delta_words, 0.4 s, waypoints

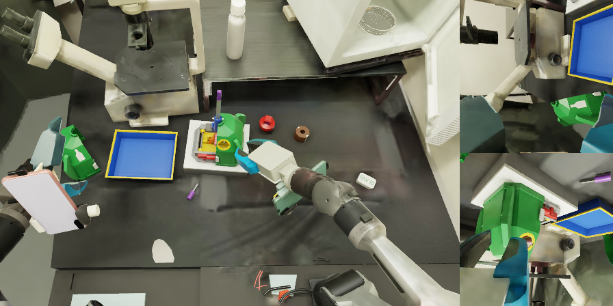R 75 700 369, -50 64 58, -75 2 -66, 25. L -299 604 302, 22 39 89, 5 91 -41, 25. Camera 846, 4 89 46, 100 -5 0

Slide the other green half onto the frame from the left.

R right 0 open 1 L left 46 down 37 away 5 tipnear 8 ccw 19 tipright 37 open 1
